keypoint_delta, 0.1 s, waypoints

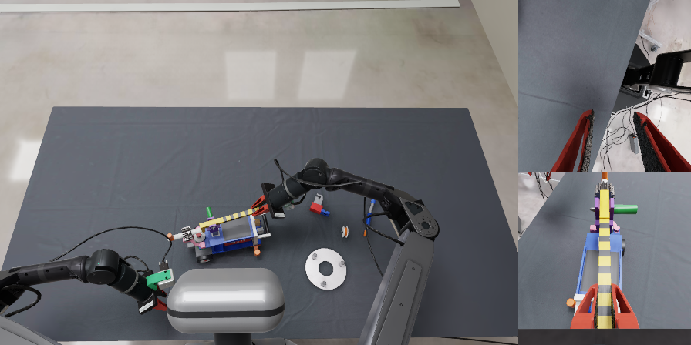R 3 977 362, -68 71 -19, -29 -1 96, 14. L -249 1038 115, 44 87 -23, 32 -39 -86, 34. Camera 1208, 2 89 45, 100 -2 0

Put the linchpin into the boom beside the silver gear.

R501502500496500514504500487 L507498507493514515498502532
